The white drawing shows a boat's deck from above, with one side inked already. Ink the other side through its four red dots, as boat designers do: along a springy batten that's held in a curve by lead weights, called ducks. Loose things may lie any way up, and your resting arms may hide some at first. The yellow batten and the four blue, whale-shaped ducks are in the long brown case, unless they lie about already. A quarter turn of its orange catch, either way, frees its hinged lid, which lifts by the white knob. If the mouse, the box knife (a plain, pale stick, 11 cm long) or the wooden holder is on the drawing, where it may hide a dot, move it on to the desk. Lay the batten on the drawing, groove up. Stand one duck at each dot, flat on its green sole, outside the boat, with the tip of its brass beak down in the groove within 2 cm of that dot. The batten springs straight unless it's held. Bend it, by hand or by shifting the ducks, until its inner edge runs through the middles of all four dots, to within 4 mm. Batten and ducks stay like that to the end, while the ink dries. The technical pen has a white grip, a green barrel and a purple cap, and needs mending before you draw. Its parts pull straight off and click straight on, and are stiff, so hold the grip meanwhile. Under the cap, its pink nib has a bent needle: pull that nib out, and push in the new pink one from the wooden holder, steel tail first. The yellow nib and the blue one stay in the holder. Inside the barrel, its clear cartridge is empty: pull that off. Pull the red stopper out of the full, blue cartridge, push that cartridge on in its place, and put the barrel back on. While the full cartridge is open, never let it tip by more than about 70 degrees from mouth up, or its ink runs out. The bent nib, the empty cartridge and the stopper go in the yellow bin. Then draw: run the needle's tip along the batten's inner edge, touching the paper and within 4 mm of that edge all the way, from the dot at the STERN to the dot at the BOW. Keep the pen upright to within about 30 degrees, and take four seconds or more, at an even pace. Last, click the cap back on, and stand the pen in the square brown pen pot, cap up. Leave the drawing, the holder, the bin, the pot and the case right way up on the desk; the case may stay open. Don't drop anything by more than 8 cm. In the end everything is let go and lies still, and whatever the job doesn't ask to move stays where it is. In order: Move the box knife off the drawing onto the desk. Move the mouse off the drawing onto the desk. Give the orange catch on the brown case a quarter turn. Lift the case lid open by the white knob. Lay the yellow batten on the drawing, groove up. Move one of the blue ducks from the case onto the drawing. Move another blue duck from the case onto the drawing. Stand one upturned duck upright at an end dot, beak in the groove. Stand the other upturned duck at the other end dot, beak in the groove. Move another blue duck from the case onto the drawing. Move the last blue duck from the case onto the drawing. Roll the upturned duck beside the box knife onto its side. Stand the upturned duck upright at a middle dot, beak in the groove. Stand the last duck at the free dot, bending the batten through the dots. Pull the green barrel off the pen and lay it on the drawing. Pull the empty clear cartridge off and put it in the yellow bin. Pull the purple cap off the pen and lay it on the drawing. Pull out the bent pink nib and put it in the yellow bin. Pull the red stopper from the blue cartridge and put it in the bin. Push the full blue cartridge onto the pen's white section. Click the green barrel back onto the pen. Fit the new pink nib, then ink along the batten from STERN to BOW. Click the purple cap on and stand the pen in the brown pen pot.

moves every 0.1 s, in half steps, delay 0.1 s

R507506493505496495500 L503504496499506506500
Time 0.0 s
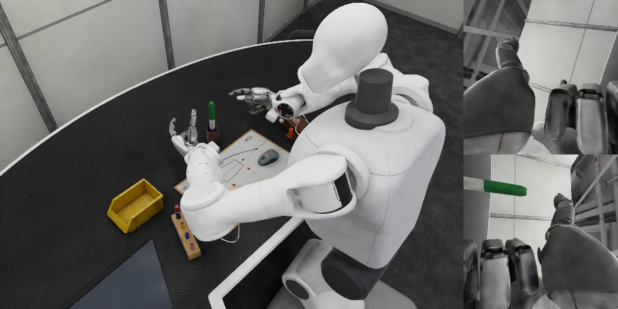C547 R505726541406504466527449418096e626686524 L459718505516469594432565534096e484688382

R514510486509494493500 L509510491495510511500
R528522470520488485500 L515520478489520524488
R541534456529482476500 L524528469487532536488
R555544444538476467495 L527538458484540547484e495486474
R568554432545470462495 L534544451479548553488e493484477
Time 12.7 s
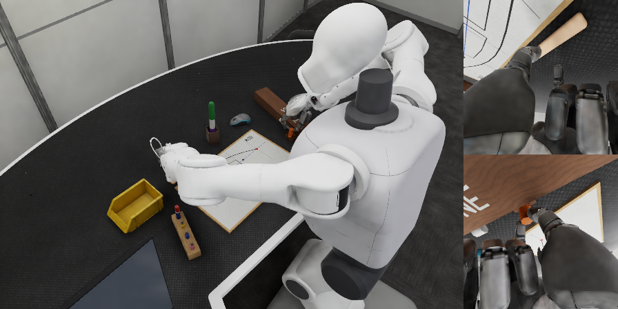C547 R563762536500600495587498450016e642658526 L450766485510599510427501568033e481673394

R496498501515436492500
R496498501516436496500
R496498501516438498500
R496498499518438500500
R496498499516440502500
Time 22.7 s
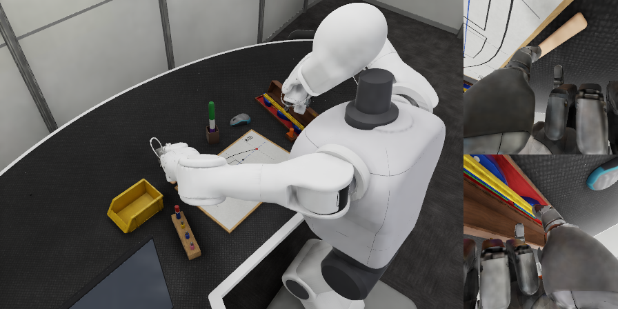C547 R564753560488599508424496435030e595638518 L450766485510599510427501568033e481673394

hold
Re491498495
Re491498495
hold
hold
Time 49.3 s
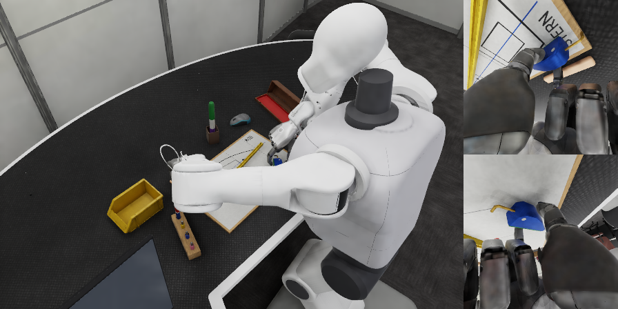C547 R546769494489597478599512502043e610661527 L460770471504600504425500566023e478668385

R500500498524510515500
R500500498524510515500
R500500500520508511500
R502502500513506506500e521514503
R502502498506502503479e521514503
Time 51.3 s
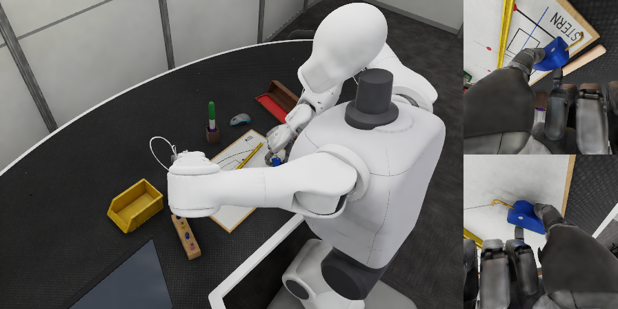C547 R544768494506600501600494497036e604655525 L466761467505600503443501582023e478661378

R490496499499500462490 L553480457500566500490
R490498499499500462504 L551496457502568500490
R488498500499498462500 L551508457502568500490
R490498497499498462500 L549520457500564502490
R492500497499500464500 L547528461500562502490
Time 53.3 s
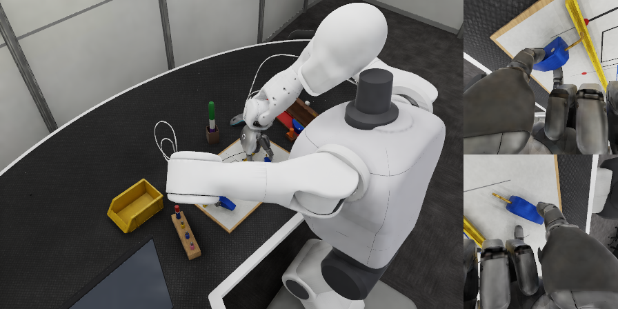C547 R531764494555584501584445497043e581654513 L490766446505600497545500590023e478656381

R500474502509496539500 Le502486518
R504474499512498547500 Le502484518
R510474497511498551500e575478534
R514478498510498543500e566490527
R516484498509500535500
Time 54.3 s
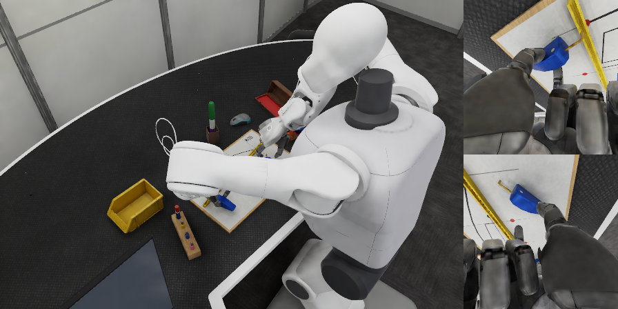C547 R535755492501599515600500497043e602646523 L490766446505600497545501590023e478653385

hold
hold
hold
hold
hold
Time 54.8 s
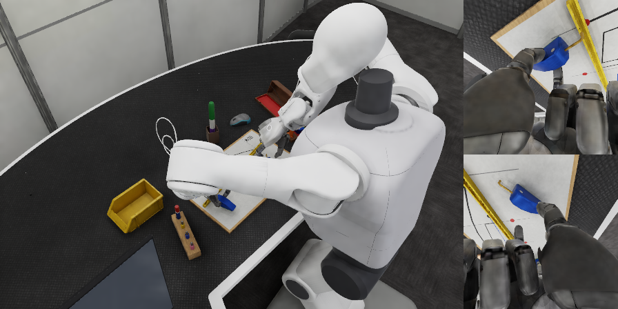C547 R535755492501599515600500496043e602646523 L490766446505600497545501589023e478653385

hold
R500514500500496500500 L500502500
R500528502502494500500 L498504500497498496490
R500544500502492500496 L498506500495496495490
R500552500500492500500 L500508500
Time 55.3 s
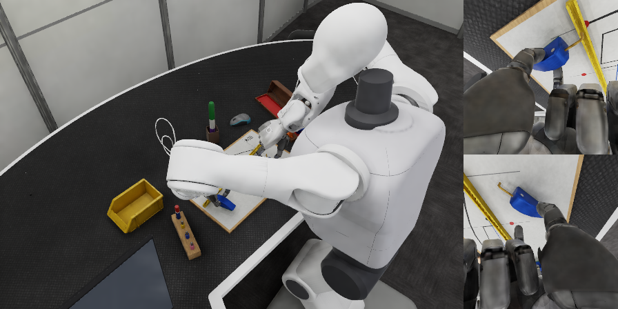C547 R535760493500599516600500499043e601649523 L490766446507600496543501590023e478653386

R502542498 L500508498
R500528498 L500508498e502498518
R500514500500500500472 L500508500e503498520
R500504500500500500471 L500508502
R500500500500498500491 L500508500
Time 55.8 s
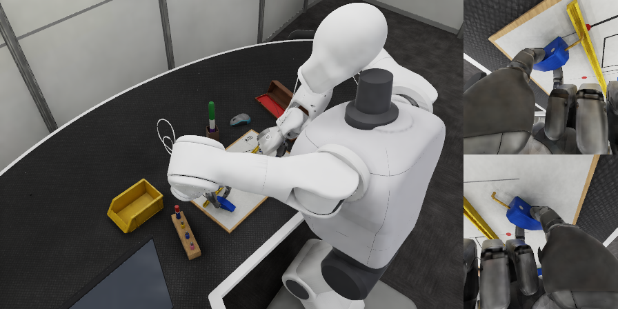C547 R535767493500599515600500502024e597654523 L490768446507600495543501590023e479654389

R500500500500498500491 L500508500
R500502500500500500491 L503504504
L505502505
L503500506
L503500506
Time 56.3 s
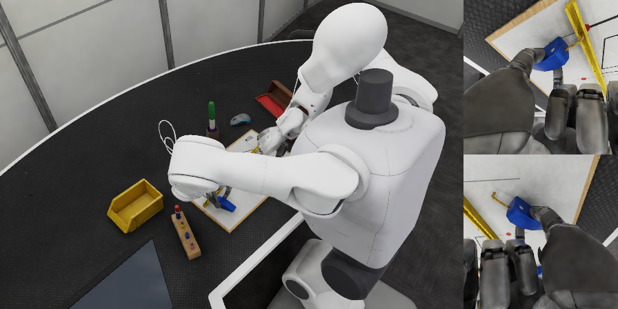C547 R535767493500599515600500502024e597654523 L490769447507600495543501590023e479655390

L503502504
L502504500501500504490
L502504500503500506490e501490508
L500502500503500506490
L500500500500500502520
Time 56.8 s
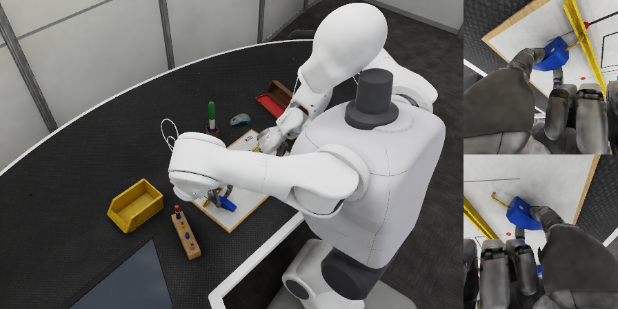C547 R535767493500599515600500502024e597654523 L491770448505600497543501590023e479654391

L500500498500500500520
L500502498500500500511
hold
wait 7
R500490500 L500492500
R500480500 L500482500
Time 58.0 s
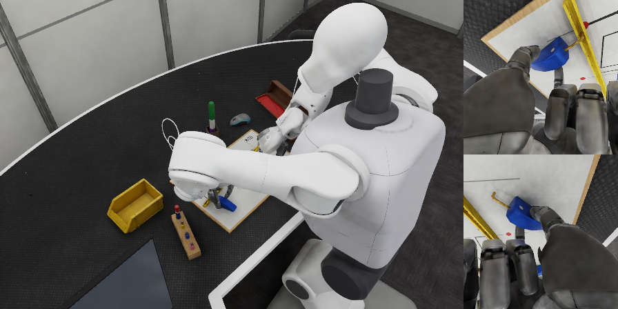C547 R535767493500599515600500502024e598654523 L491769448504600497543501590037e479653391

R501472506500494500490 L500468500
R502468512500488500490 L500460500
R502482530502466500490 L498468500
R502498544500444500490 L498478500
R502504548500442500490 L500490500
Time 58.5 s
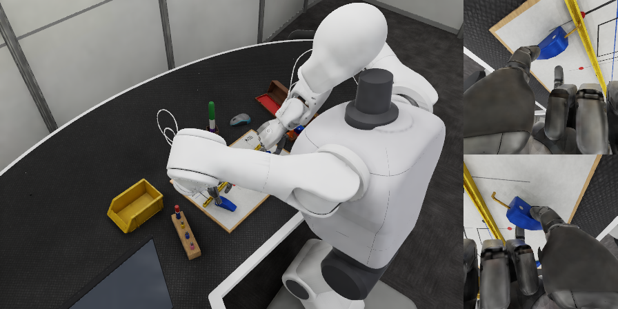C547 R536762498497599515598499522024e600649523 L491762448504600497543501590037e479648388

R504506546500444500490
R505506538500454500490
R504506530500464500490 Le504492512
R501504520500476500490 Le504492512
R500502512500484500490
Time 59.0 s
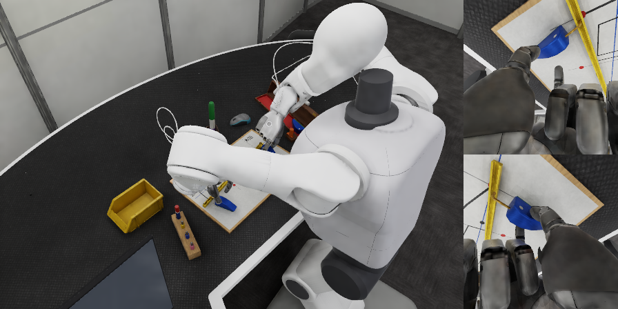C547 R537763508491599512579499561024e598651523 L491761447504600497543501590037e479647388

R501502504500492500490
hold
hold
hold
hold
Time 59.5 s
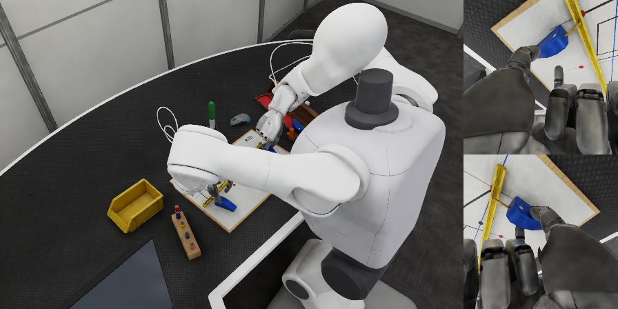C547 R537764509491599512576499565024e597652522 L491761448504600497543501590037e479647389

hold
R500502500498500498490
R500504502496498497490
R498504500496498497490
R498506500496500497490
R500506500
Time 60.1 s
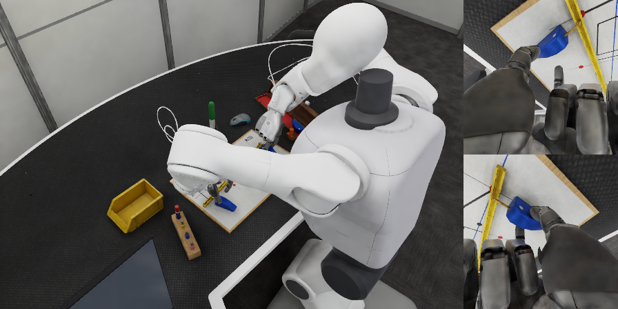C547 R537764510493599509575499566024e596653522 L491761448504600497543501590037e480646389

R500506500e483496492
R500508500e479496491
R498508500
R498508500
R498506500
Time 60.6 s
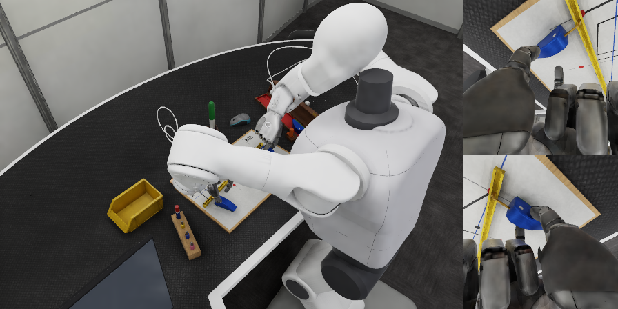C547 R537766510493599509575499566024e593654521 L491761448504600497543501590037e480646389

R497502496
R495500495
R493500495
R493500495
R497502496502500502490e487494494
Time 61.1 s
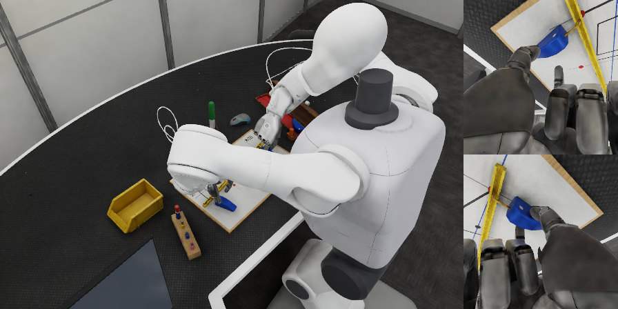C547 R536767509493599509575499566024e592654521 L491761448504600497543501590037e480646389

Re489490493
R500502498504500503490
R500502498504500503490
R500500500502500502519
R500500500500500500519
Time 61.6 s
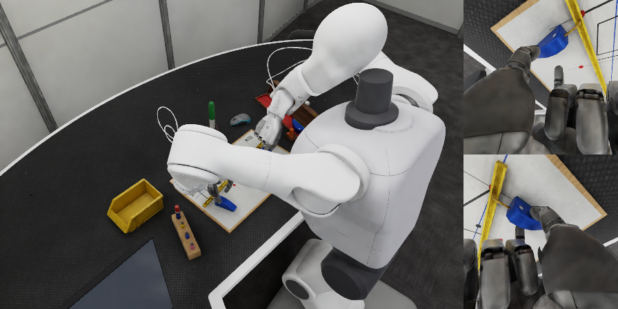C547 R536767508490599512575499566025e590653520 L491761448504600497543501590037e480646389

R500502500500500500511
R500502502
R502500500
hold
hold
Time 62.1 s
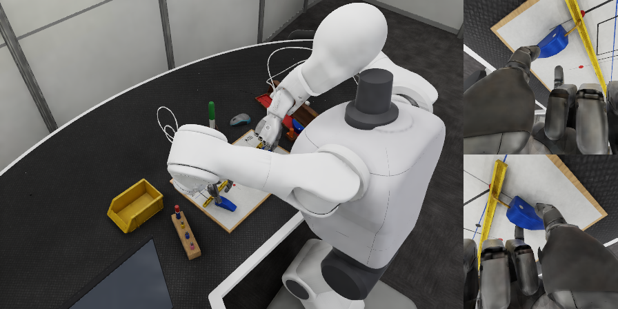C547 R536767508490599512575499566037e591652520 L491761448504600497543501590037e480646389

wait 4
R500488500
R500476502
R504464503498508498500
R510454503496516499500
R525470507488542502500
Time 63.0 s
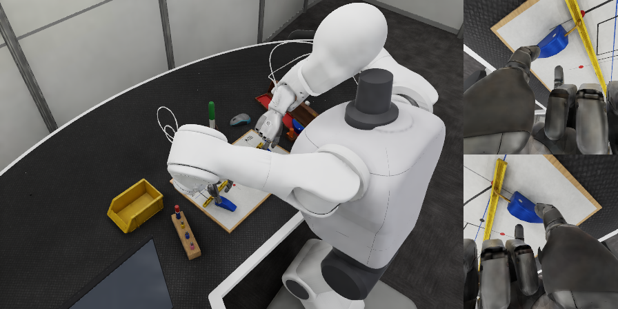C547 R537761508491599511578500562037e594648520 L491761448504600497543501590037e480646389

R538490513480568503500
R544496514480574501500
R544496514480576501500
R546498514478576503505
R546498512478576503505
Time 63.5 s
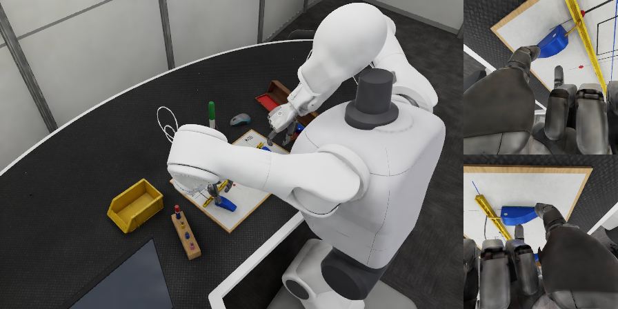C547 R547758511493600498600507502038e613646525 L491761448504600497543501590037e480646389

R544498512480576501500
R544498514480576501500
R544498514478576501500
R544498512480574501500
R544498510489576493500
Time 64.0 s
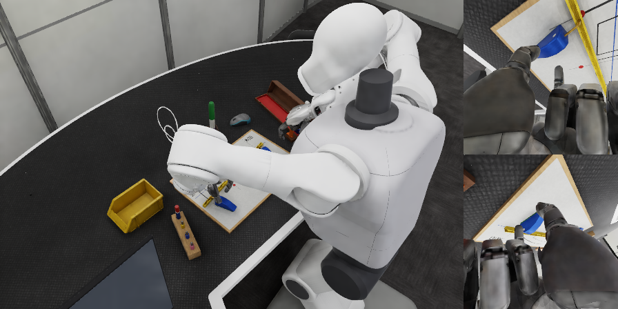C547 R559758515485598486574501433041e632648526 L491761448504600497543501590037e480646389

R542498511496576484500
R540498511497574480500
R540498511497574480500e295404479
R545494520503580475500e324428463
R549494522503588473500e372454461
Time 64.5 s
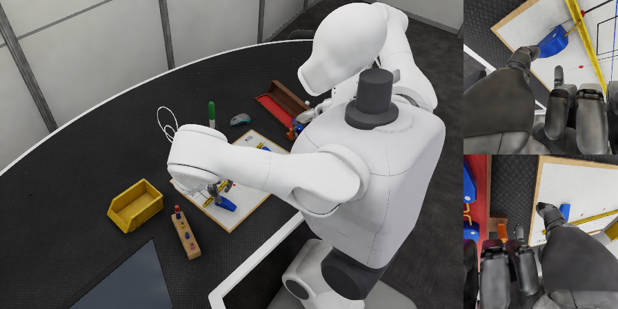C547 R569758518490599488515490402041e617640524 L491761448504600497543501590037e480646389

R551494517501590474500e406472464
R548494514501590476500e425478466
R542496511499584478500e441486469
R538496509499576480500
R527498506500554486500
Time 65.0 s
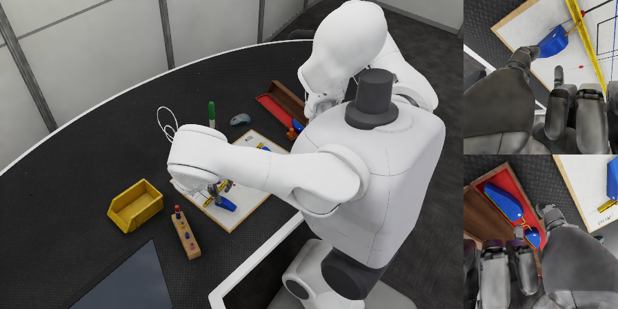C547 R581757523504599490440494420041e596633516 L491761448504600497543501590037e480646389

R521500505498542488500
R515500504499530492500
R508500503499518496500
R506500501500508498500
Re489496491
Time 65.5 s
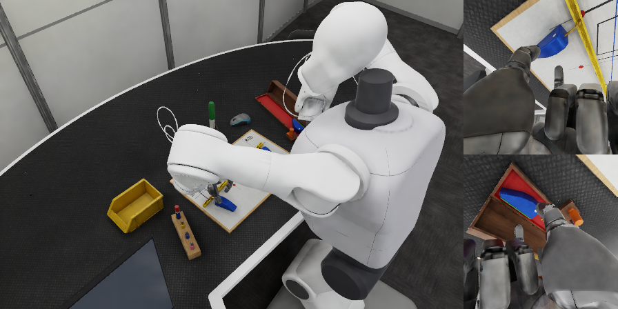C547 R586757524509599487418500443041e590632512 L491761448504600497543501590037e480646389

Re491498491
hold
hold
hold
R502514502
R503528504
